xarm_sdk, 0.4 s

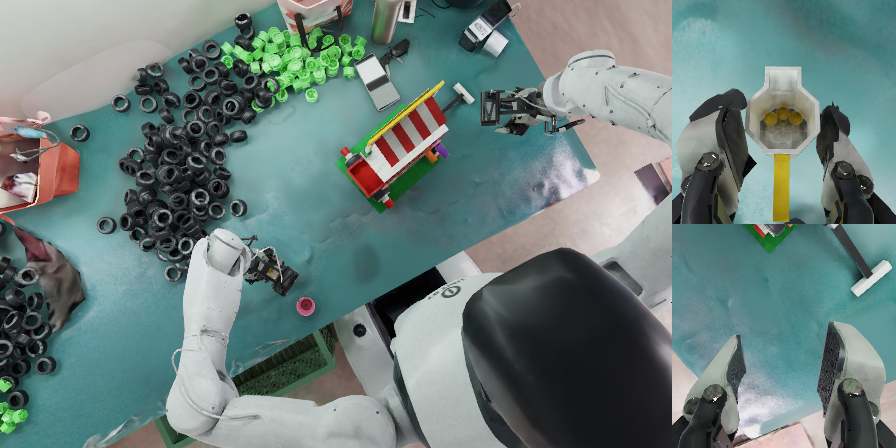R 369 -341 259, 17 29 -94, 87 -49 0, 50. L 317 322 82, -32 -20 -92, -49 87 -2, 43. Camera 296 130 1265, 4 -2 -100, -48 -88 0
right.set_servo_cartesian([369.4, -341.2, 258.7, 179.9, -19.8, 60.5])
right.set_gripper_position(351)
left.set_servo_cartesian([317.3, 321.6, 82.2, -179.0, -22.5, -150.8])
left.set_gripper_position(306)

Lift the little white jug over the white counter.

right.set_servo_cartesian([369.6, -341.1, 258.9, 179.9, -19.8, 60.5])
right.set_gripper_position(355)
left.set_servo_cartesian([270.5, 304.9, 86.1, -179.4, -16.1, -167.1])
left.set_gripper_position(0)
